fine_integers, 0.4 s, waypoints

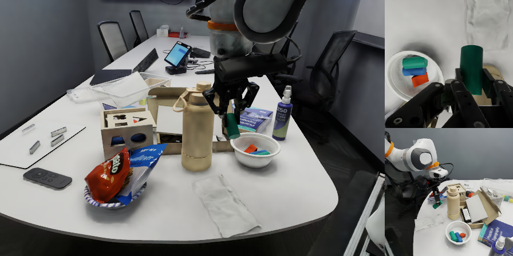R 396 61 194, -2 -15 -99, 54 83 -14, 29. Camera 71 569 457, 60 -67 -44, -73 -68 3
39612,6146,19368,8690,29836,-2337,2948

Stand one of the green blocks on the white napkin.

41033,12623,20118,9317,26420,-4778,4
